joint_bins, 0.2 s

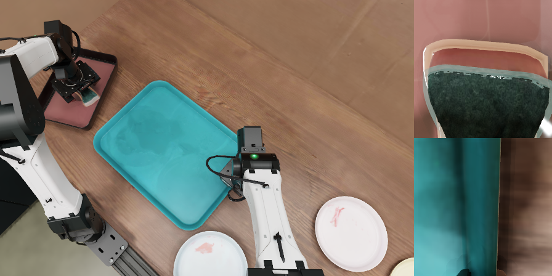R joints 39 129 96 -53 -7 40, 334 46 17, -2 14 -99, 0 -99 -14, 11. L joints 50 120 83 -44 -7 -35, 253 588 26, 1 19 -98, 100 -7 -1, 71. Camera 167 7 761, 27 23 -93, 65 -76 0

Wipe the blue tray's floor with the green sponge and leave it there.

128 128 128 128 128 128 0 128 128 128 128 127 128 195
